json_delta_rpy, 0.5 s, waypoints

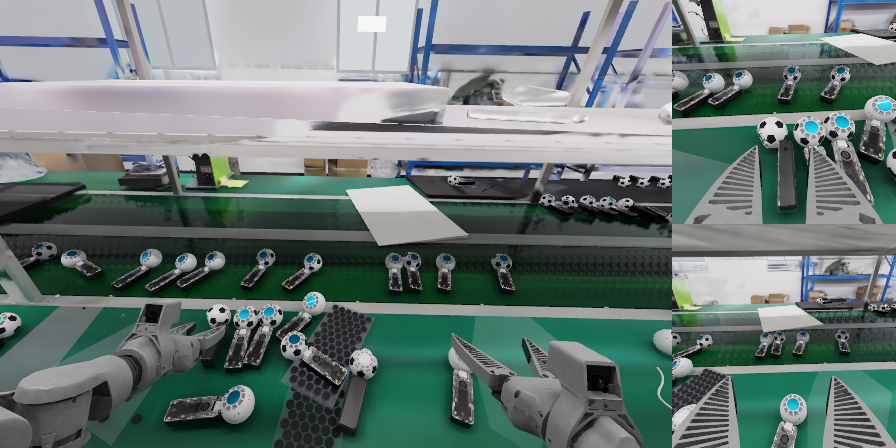R 212 -260 206, 93 -1 -38, -2 -100 -2, 119. L 313 328 97, 81 -3 -59, -6 -100 -2, 64. Base. Camera -118 23 632, 87 1 -49, 2 -100 2

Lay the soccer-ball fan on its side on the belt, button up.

{"right": {"position": {"x": -0.2, "y": 0.0, "z": 0.0}}, "left": {"position": {"x": -6.9, "y": -2.8, "z": -2.7}, "rotation": {"roll": -1.5, "pitch": 0.3, "yaw": 0.7}, "grip": 0.54}, "base": {"forward": -0.2, "left": 0.0, "turn_left": 0.0}}
